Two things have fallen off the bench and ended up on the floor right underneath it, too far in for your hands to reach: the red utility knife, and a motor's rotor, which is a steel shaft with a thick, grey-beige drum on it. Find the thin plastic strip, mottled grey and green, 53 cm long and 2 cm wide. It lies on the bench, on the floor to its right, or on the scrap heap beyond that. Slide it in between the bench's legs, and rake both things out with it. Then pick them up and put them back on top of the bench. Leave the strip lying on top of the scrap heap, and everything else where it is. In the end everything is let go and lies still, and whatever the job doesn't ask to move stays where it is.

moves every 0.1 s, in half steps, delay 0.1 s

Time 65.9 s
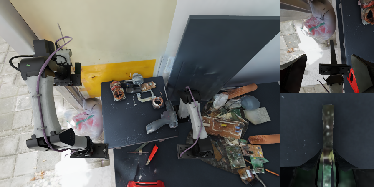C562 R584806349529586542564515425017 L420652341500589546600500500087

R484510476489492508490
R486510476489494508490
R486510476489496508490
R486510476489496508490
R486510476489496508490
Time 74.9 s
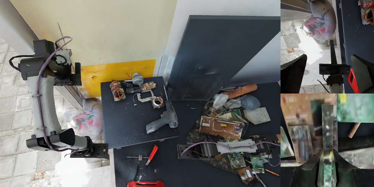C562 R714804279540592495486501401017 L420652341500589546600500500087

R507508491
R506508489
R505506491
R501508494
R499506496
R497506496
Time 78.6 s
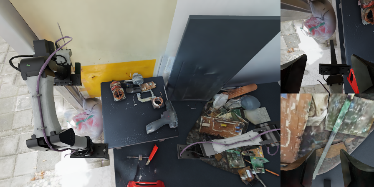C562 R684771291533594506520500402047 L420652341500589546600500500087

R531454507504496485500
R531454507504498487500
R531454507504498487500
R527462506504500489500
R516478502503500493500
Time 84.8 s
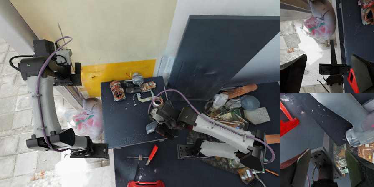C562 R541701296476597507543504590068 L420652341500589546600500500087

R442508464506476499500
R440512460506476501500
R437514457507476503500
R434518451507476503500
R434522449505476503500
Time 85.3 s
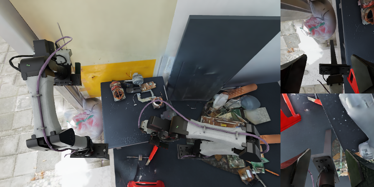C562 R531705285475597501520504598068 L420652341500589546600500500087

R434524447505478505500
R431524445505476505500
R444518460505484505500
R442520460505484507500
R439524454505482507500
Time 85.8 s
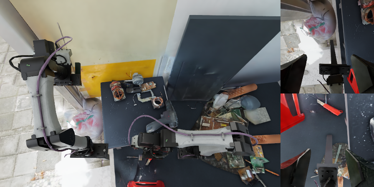C562 R522711274474597496502504600068 L420652341500589546600500500087

R433532443505476507500
R445522460505482505500
R449532467505484507500
R448542465505480507500
R450554461507476505500
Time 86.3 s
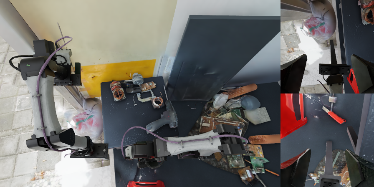C562 R515717265473596493488504599068 L420652341500589546600500500087

R458570464507476505500
R464578473507478505500
R473584480507480505500
R484594486506480501500
R489598492506482501500
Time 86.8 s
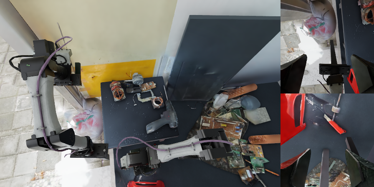C562 R509731260473596491475502597068 L420652341500589546600500500087

R489602494507482503500
R491578493505486503500
R491578493505486505500
R489582496505488505500
R495598497505488503500
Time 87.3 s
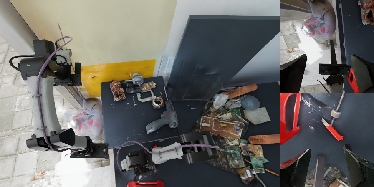C562 R508746260472595490468500595068 L420652341500589546600500500087

R501578496504490501500
R500574500503494506500
R494578503501498510500
R499588506501500508500
R504594514499508510500
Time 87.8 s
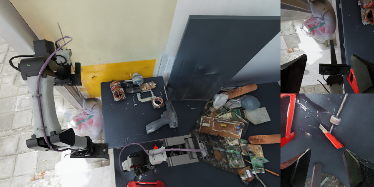C562 R509762260470595490466499594068 L420652341500589546600500500087

R499592520498516516500
R493574521496518517500
R490572528495528519500
R486564526495532523500
R492562527495532521500
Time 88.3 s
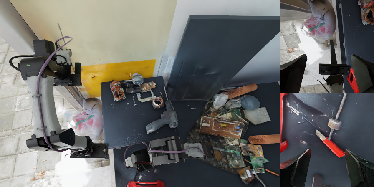C562 R509777264462592491475499597068 L420652341500589546600500500087

R497544519496526515500
R492534517496524515500
R490530518498522514500
R503538520499522510500
R511538521499520506500
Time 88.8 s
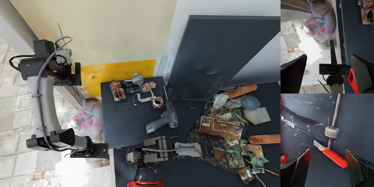C562 R508783266453588492486501599068 L420652341500589546600500500087

R511532519501518506500
R509528519501518506500
R509528517501518504500
R513530518501518504500
R513528518502516502500
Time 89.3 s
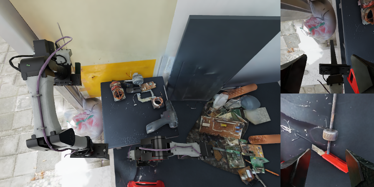C562 R507787268449586493492503600068 L420652341500589546600500500087

R510522515502514502500
R508516513504512499500
R508514511504510499500
R512514510504510497500
R512514510504508497500
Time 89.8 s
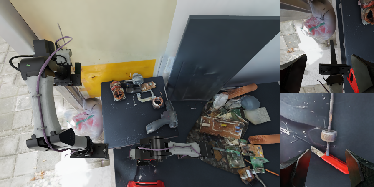C562 R507788269448585494494503600068 L420652341500589546600500500087

R512516510504508497500
R511514508504506497500
R507508505
hold
hold
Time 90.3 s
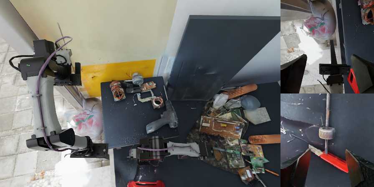C562 R509790270449586498498501600068 L420652341500589546600500500087

hold
hold
hold
R493530495498502488500
R489558492499506478500
R497556492498506476500
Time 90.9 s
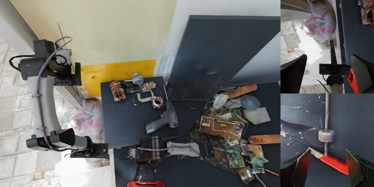C562 R504792270448585498500502600068 L420652341500589546600500500087

R525562494500506470500
R544562494501504465500
R542556494502502469500
R540550494500502476500
R538542496501500480500
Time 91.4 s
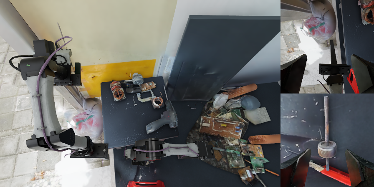C562 R502802270455589500503502600068 L420652341500589546600500500087

R536542497500500484500
R532530497500500486500
R528526498500498488500
R522522497501498490500
R522524497501498490500
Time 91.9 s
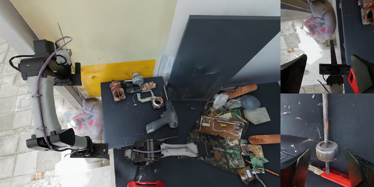C562 R504807270458591500504502600068 L420652341500589546600500500087

R522524497501498490500
R522526497501498490500
R520522497501498490500
R520516497501498492500
R520510497501498492500
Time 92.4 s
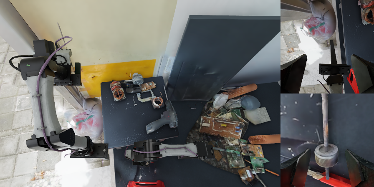C562 R505810270459591500504502600068 L420652341500589546600500500087

R520508497501498492500
R520506497501498492500
R520508497501498492500
R520506497501498492500
R518506497501498492500
R514504498501500494500
R508502501
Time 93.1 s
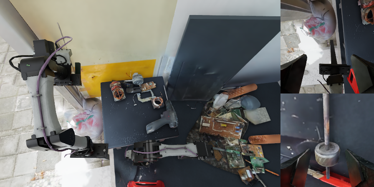C562 R507811269461592500503501600068 L420652341500589546600500500087

R504502501
hold
hold
hold
R498500500498500500460
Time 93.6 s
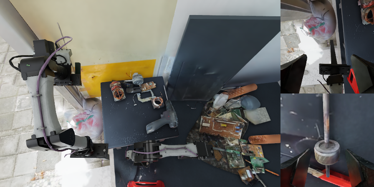C562 R507811269462593500503501600068 L420652341500589546600500500087

R498500500498500500460
R500500500498500500460
R500500498498500500460
R500500498498500500460
R500500498498500500460
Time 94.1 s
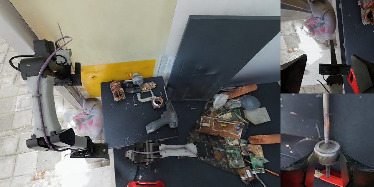C562 R507811269462593500503501600043 L420652341500589546600500500087

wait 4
R501456492
R502412484
R499370478500494502490
R473340470501486508490
R450330465500474516490
R454328464502464516490
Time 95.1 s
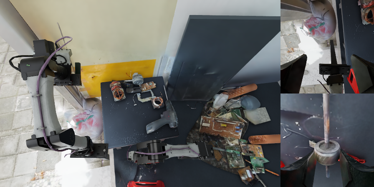C562 R511792266465594499500501600043 L420652341500589546600500500087

R477334467504454512490
R495340468505448505490
R498344472504452501490
R496342476504456501490
R494342485504464501490
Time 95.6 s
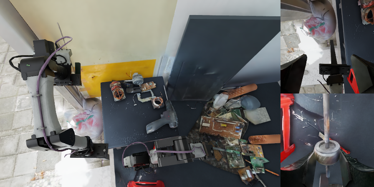C562 R506761261461592492476498597043 L420652341500589546600500500087

R493342491506470501490
R482340501504478501490
R473336506505486503490
R469342523503492504490
R471352537503494504490
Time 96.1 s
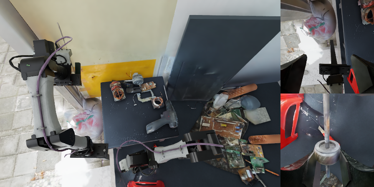C562 R502734260462592490466496594043 L420652341500589546600500500087

R473374565500498502490
R472390581
R472412585499496504490
R470428581499494506490
R470442573497492507490
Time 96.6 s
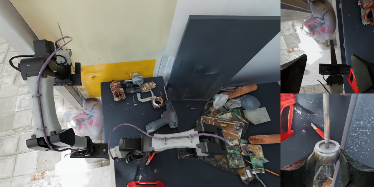C562 R496718276464593493472497596043 L420652341500589546600500500087

R468454573497490505490
R467462576497490505490
R465462580497492507490
R471464553497490508490
R469462553497490508490
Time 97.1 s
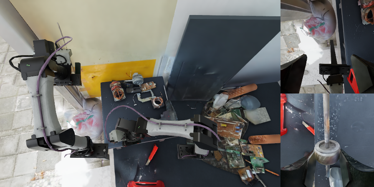C562 R492715293466594492474499597043 L420652341500589546600500500087

R468462557497490508490
R462460574495492507490
R471462561497494508490
R473464561497494508490
R472466559497492508490
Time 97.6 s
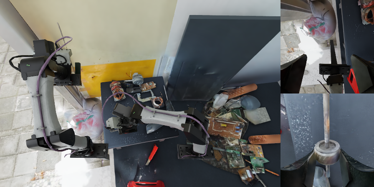C562 R488713306466594491476501597043 L420652341500589546600500500087

R467466566495492507490
R468478571497494508490
R475488566497494508490
R484488539497492507490
R487502518499490506490
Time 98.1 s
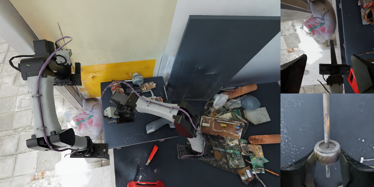C562 R484715319467594489477503597043 L420652341500589546600500500087

R485506508499490508490
R485510506499490510490
R487504506499492510490
R485508506500494512490
R481506509500494514490
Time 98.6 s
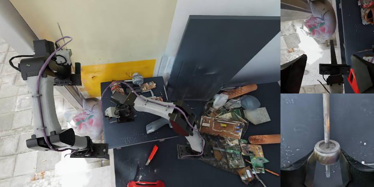C562 R485719319470595487475505597043 L420652341500589546600500500087

R479508511502494514490
R480506513502494514490
R480506513502494514490
R482504513502494514490
R482504513502496514490
